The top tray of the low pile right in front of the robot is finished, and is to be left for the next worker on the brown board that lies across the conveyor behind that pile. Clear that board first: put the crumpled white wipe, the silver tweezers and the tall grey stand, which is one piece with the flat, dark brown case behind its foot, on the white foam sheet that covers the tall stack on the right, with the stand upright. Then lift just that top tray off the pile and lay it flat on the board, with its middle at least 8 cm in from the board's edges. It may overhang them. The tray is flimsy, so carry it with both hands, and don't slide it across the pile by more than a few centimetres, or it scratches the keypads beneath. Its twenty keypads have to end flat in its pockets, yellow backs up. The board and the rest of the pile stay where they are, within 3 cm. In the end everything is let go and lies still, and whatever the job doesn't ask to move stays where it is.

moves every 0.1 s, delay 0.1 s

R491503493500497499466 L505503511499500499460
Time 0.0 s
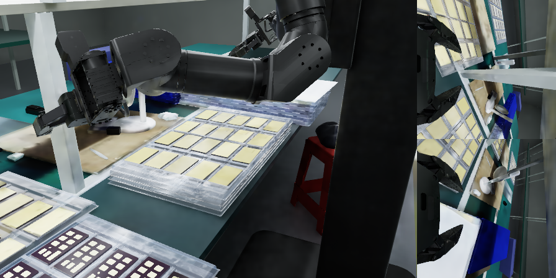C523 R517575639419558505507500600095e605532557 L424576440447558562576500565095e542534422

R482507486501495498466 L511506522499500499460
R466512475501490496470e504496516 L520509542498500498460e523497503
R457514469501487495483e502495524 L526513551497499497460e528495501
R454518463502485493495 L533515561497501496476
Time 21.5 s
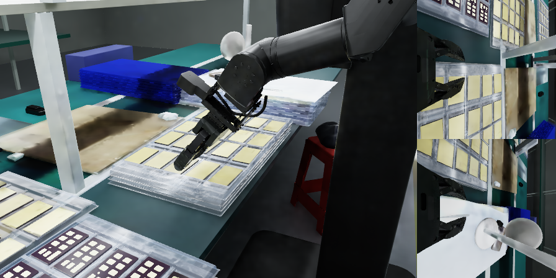C523 R557591623435570529540499592061e646500549 L486607457449582526546500589054e575505399

R436500468499495499505
R433498470499496500500
R431500474499497500500
R429502477500497500500
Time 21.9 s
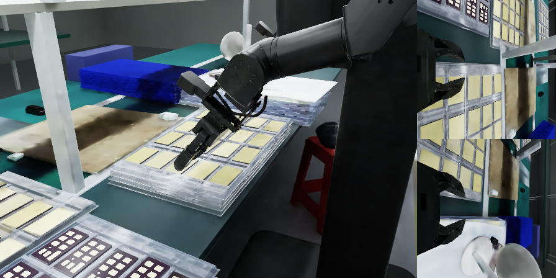C523 R534592611437574525537500593070e640507555 L486607457449582526546500589054e575505399

R427506482500496501500
R426510487500496501500
R429517495500497500500
R429520499500497500500
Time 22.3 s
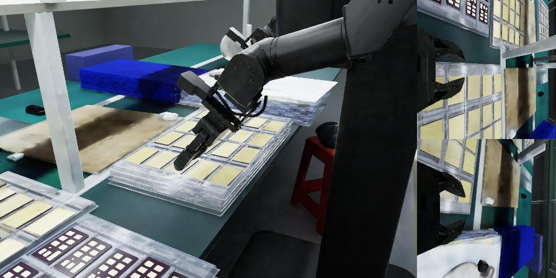C523 R508598604438575522533499595070e622522562 L486607457449582526546500589054e575505399

R433523503
R435522503499498500500
R443520503
R448517504499498500500
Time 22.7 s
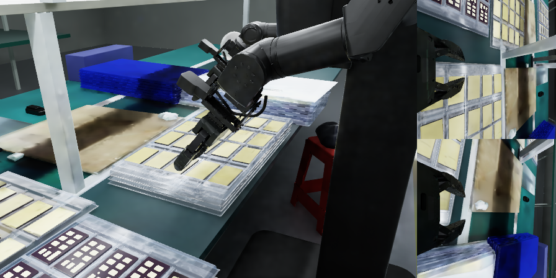C523 R485609604438576520530499596070e600531568 L486607457449582526546500589054e575505399

R457515502
R463511502
R473508500500499500500
R480506499
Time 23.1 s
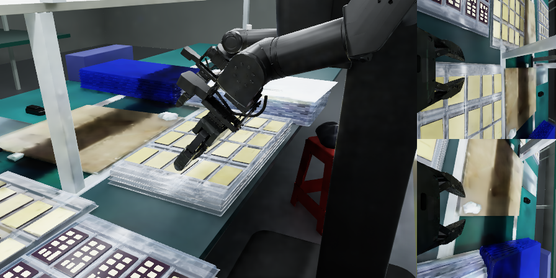C523 R470615605439577518528500596070e584533571 L486607457449582526546500589054e575505399

R488502499
R494500498e497498505
R498499498e500498505
hold
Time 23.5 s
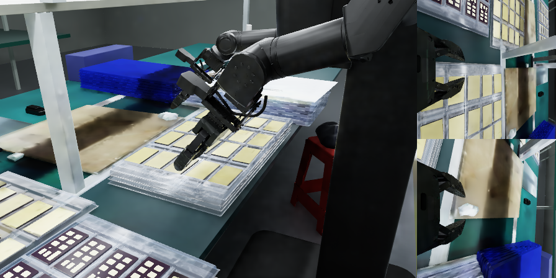C523 R466616605438577518527500596070e579533572 L486607457449582526546500589054e575505399

hold
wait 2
R496511501500496500500
R493522503500492500500
R495528505500494499500
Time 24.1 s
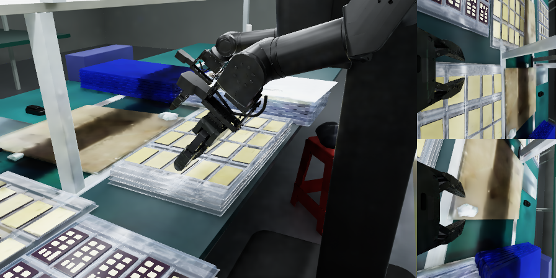C523 R464620605437576514522500598070e577532573 L486607457449582526546500589054e575505399

R495527505500497499500
R495520501
R495513499
R496507500
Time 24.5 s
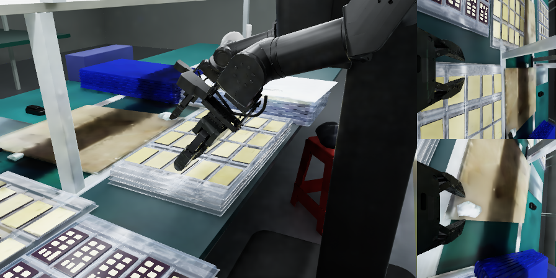C523 R463628606437577512519500598070e571531575 L486607457449582526546500589054e575505399

R498504499
R499502499500500500460e499498505
R499501498500500500460e500498505
R502502500500499500460
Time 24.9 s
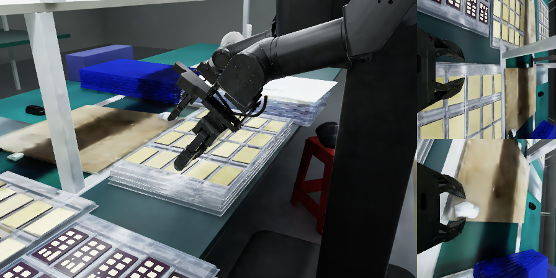C523 R461629606436576512519500598056e569531575 L486607457449582526546500589054e575505399

R506506498500499499460
R500500500500500500500
R500500500
hold
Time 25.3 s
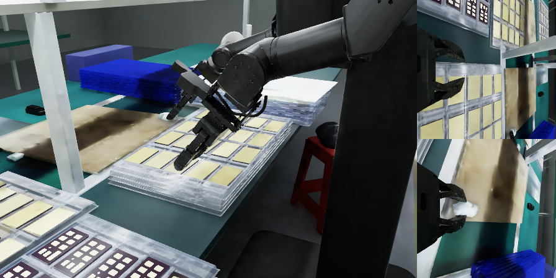C523 R460628606436576512519500598041e569531576 L486607457449582526546500589054e575505399

R500500500500500501514
hold
R501501500500500500496
R501502500500500500492
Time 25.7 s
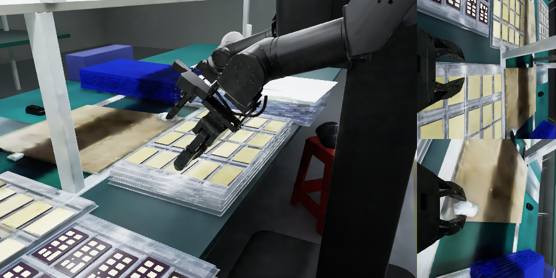C523 R460627606435575512519500598048e569531576 L486607457449582526546500589054e575505399

R501501500500500500492
hold
hold
hold
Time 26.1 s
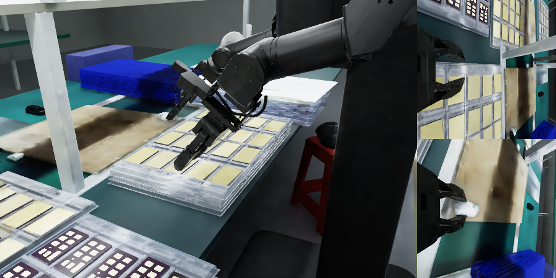C523 R460628606436575512519500598041e570531576 L486607457449582526546500589054e575505399

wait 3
R502487499500500500460
R504475498500500500460
R517462499500500501463
R531456497500501500463
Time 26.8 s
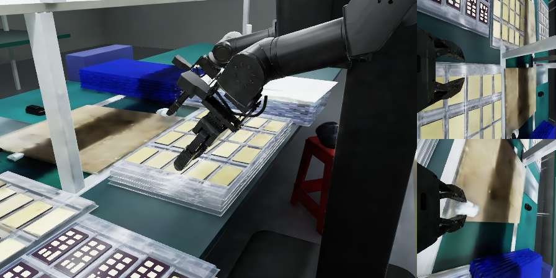C523 R462618605435575512519501598039e578531577 L486607457449582526546500589054e575505399

R550463498501502499463
R560472497501503500490
R568480497500503499490
R568481496500503498490
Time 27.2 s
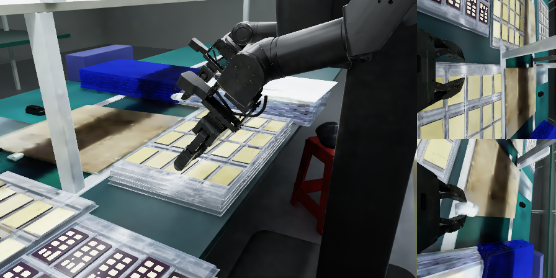C523 R479605604435575515522500597039e597529577 L486607457449582526546500589054e575505399

R568480498500503498490
R568481497500503499490e560476479
R570484502500503499490e558471476
R570486503499504498490
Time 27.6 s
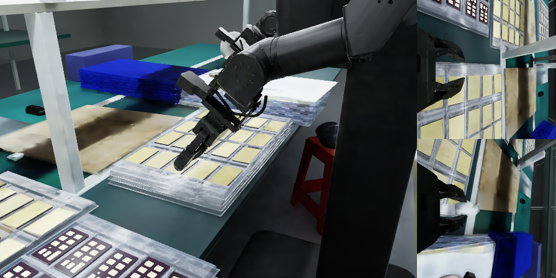C523 R504596604436575517526500596039e621520572 L486607457449582526546500589054e575505399

R571490510500504498490
R570492514500503498490
R571499519499503497490
R569500523499504498490
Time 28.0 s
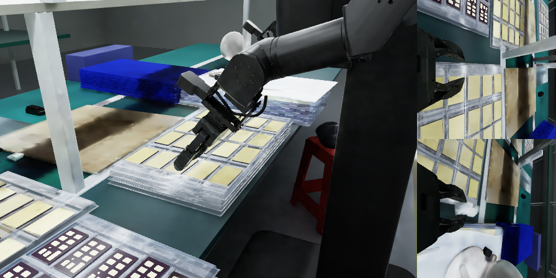C523 R533590610437575520530500595039e641504563 L486607457449582526546500589054e575505399

R569503527500504498490e522472478
R568504529500504498490
R566504530500505498490
R566503530500504498490
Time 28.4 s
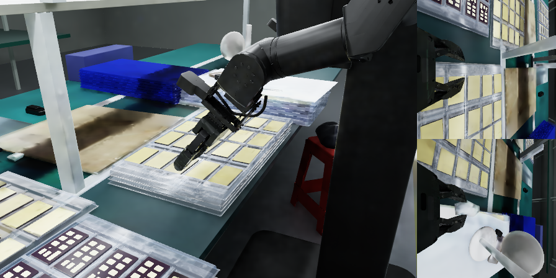C523 R554590620438575522534500594038e648495557 L486607457449582526546500589054e575505399

R563503529500504499490
R561503529500504499490
R552509524499503499490
R544514522500503499490
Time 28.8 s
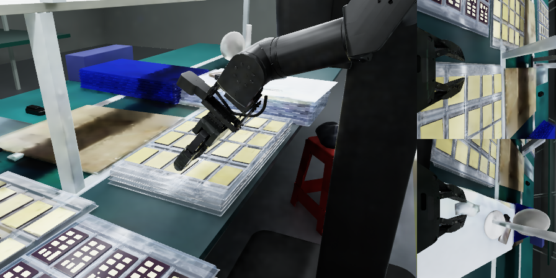C523 R578591631439575524537500593038e650490555 L486607457449582526546500589054e575505399

R529521516e493516502
R517524512e490521504
R506520506
R503515504
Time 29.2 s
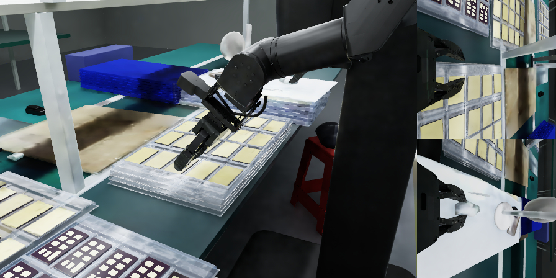C523 R590599637440576526539500592038e648494556 L486607457449582526546500589054e575505399

R500508502
R499504502
R498502501500500500525
R498501500500500500525
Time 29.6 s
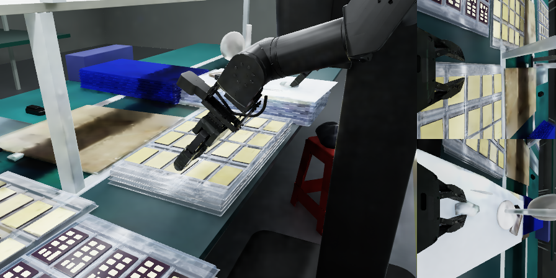C523 R591602638440576526540500592039e647497557 L486607457449582526546500589054e575505399

R498501500500500500523
R498501500500500500511
hold
hold
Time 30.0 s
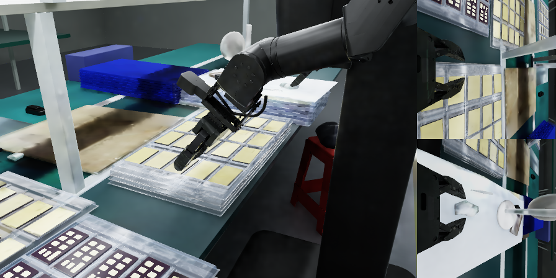C523 R590602638440576526540500592062e647497557 L486607457449582526546500589054e575505399

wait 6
R500486500
R500473499
R490470484500500499493
R480475467499502498493
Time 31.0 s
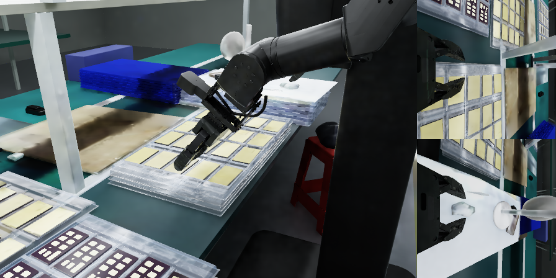C523 R588596637440576526540500592062e649493555 L486607457449582526546500589054e575505399

R467487452498502498495
R462498446498502497500
R458504441497502498500
R458504442498502498500
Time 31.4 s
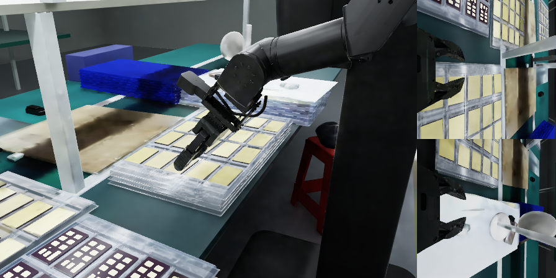C523 R575592620445579527543499590057e651489547 L486607457449582526546500589054e575505399

R459508445498501498500
R458511446497501499500e496510497
R464517455e494514503
R470522460
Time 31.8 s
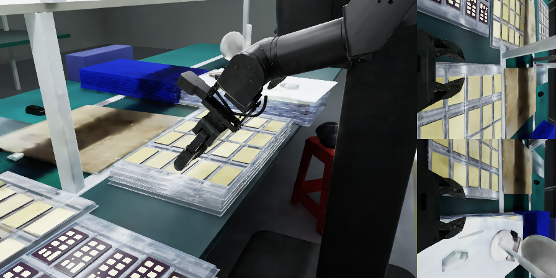C523 R560596599449581527545499589057e650492542 L486607457449582526546500589054e575505399

R478524470
R482522476
R488517484e495511509
R491513488e497507512
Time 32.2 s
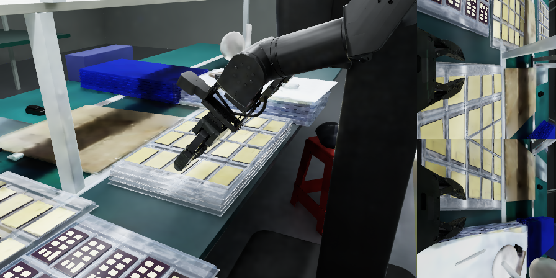C523 R552605588448581526545500589057e647498542 L486607457449582526546500589054e575505399

R496507494
R498503497
hold
hold
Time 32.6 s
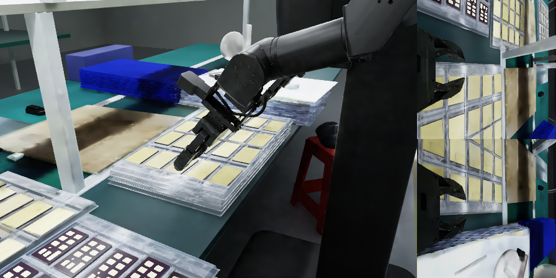C523 R550607585448581526545500589057e646500545 L486607457449582526546500589054e575505399

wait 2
R501508499 L501508502
R501516498 L502516504
R501521497 L502520505
R500520498 L500520504e489509499
R499515499e496507510 L500515503e488507496
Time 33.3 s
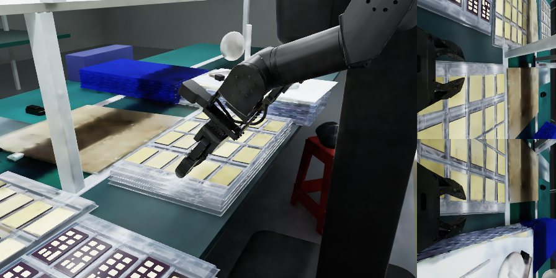C523 R551613585448581526545500589057e644502545 L486613457449582526545500589054e574507400

R499511499e497504512 L500511502
R500506500 L500506502
R500504499 L499503501
R499501500500501500460 L499501501500500500460
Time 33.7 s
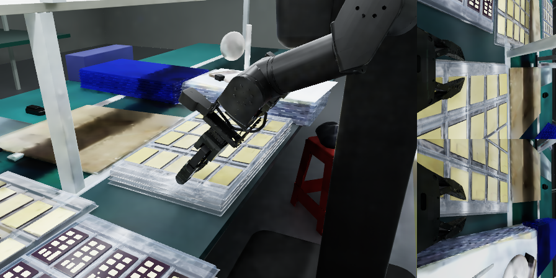C523 R551617585448581526545500589057e643504548 L486617458449582526546500589054e571509399

R500501500500500500460 L500501501500500500460e495500496
R502502500500500499460 L500502499500500500460e495500496
R503503496499500499460 L503504501500500499460
R503503496499500499460 L503503501500500499460
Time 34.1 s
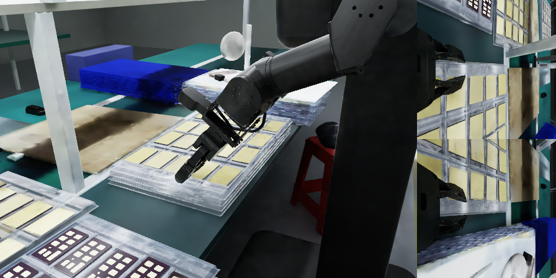C523 R550617586448581527546500589042e643504548 L485617458448581526545500589041e570509398

R503503496499500499460 L503503501500500499460
R503503496 L503503501
R503503496 L503503501
R503503496 L503503501
R503502497 L503503501
R503502497 L503503501
R503502496 L503503501
R503503497 L503503501
R503503497 L503503501
R503496497 L503497501
R503490497 L503491501
R501483498 L503484501
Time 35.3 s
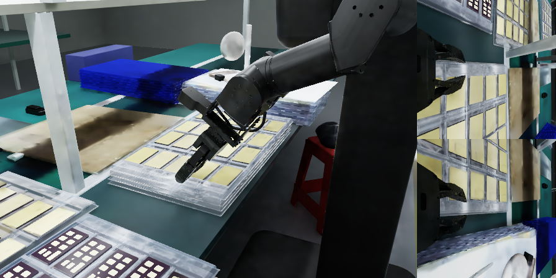C523 R551616585449582527546500589043e644504548 L486616457449582525545501589041e570508398

R497478499 L500479503
R497480500 L499481503
R497483500 L499484503
R497490500e504494506 L500491503
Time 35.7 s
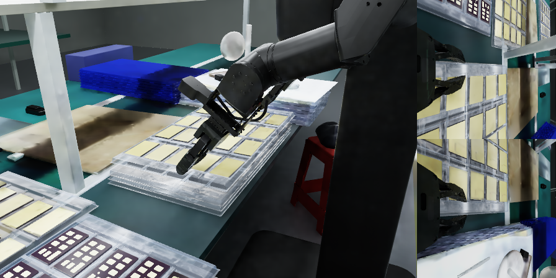C523 R551609585449582526546500589043e646500548 L486609457449582525545501589041e572505396

R497495500e502497506 L499495503e497498496
R497497500 L500498503e496499497
R497498500 L499498504
R497498500 L500498504
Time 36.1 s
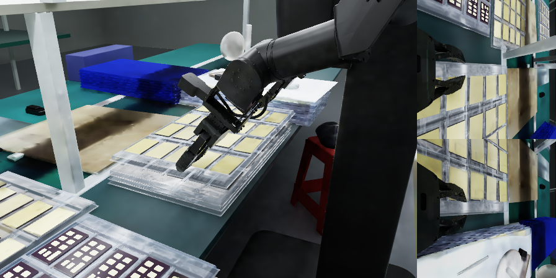C523 R551608585449582526546500589043e647499549 L486609457449582525545501589041e571504395

R497498500 L500498504
R498498500 L500499503
R498498500 L500499503
L501500503
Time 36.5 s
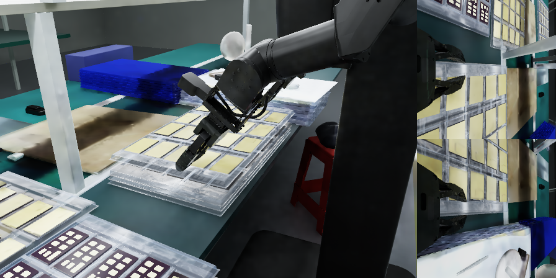C523 R551608585449582527546500589043e646499550 L486608457449582525545501589041e571505395

L501500502
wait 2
R490500505 L491500507
R480500510 L482500513
R463497520 L465498523
R454497526 L456498528
R447496530 L450496532
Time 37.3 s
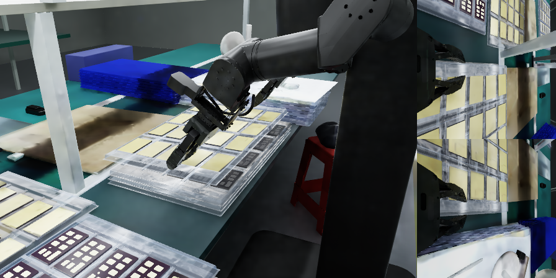C523 R543609590450583526546500589043e642505553 L478609462450583525545501589041e565512398

R447496530 L450497532
R447496530 L449497532
R446497529 L449497531
R446497527e455530515 L448497529
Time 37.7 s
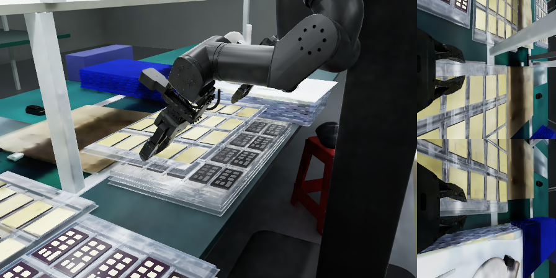C523 R525609601450582526546500589043e628518561 L459609473450583525545501589041e551526408

R446497527e452527515 L448497529
R446497526 L448497528
R445497526 L448497528
R446497526 L448497528
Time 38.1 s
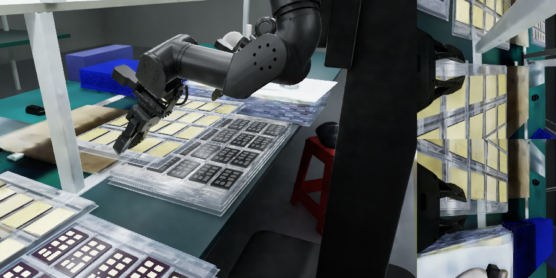C523 R503609612449582526545500589043e608528569 L438609484449582525545501589041e532534420

R446496526 L448497528
R446496526 L449497528
R446497526 L448497527
R446497526 L449498527
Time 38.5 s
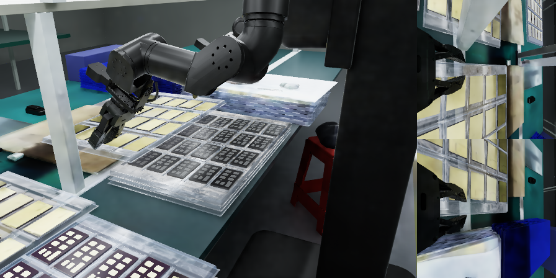C523 R486610621449582526545500589043e591530576 L421610493449582525545501589041e516535431

R446497526 L449498527
R456510521 L458511522
R465522516 L467523517e465485524
R483531506 L485532508e477489516
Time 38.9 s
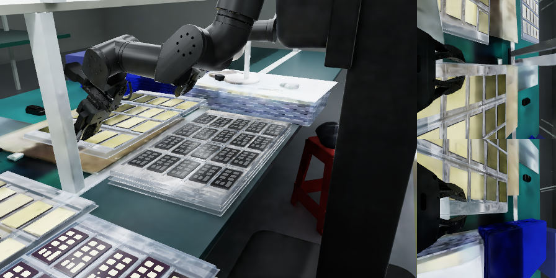C523 R467615631448581527545500589043e571528581 L402615503449582526545500589041e500531443

R492530500 L494530502
R497523498 L499523499
R499516498 L501516499
R497507499 L499507501
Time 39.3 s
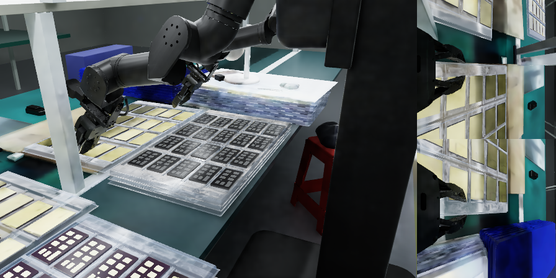C523 R466624631449582526545500589043e564527581 L401624504449582526545500589041e496529447

R497503499 L499505500
R498502498 L500503500
R499501498 Le496498498
R499501498 Le496498497
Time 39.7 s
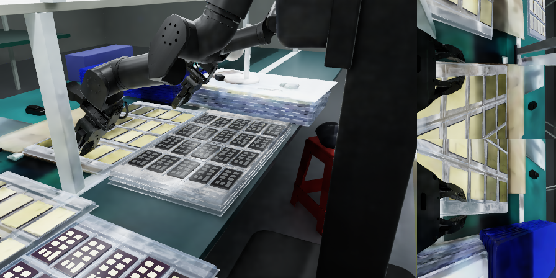C523 R466625631448581527546500589043e562527581 L401625504449582526545500589041e495529448

R499501497
R499501497
R499501498
R499501498
R499501498
R499501497500500500514 L500501499500500499514
R499501497500500500514 L500500499500500499514
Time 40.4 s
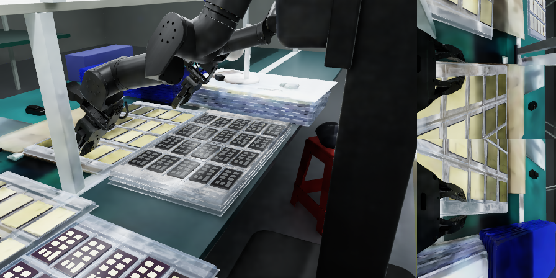C523 R466625631448581527546500589043e562527581 L401625504449582526545500589041e494528447

R499501498500500500512 L500500499500500500513
R501501500500500500506 L499500498499500501506
L500501498
hold
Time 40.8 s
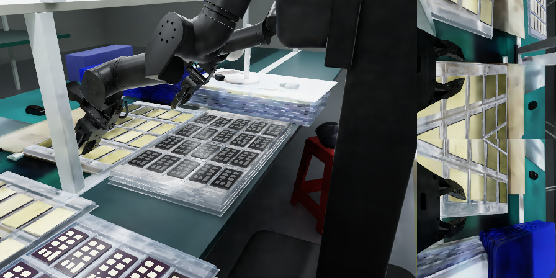C523 R465625630448581526545500589055e563527580 L401625504449582526546500589053e494528446

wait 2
R503488500 L503489498
R506477498 L505477497
R514466496 L511465493
R523462492 L519460489
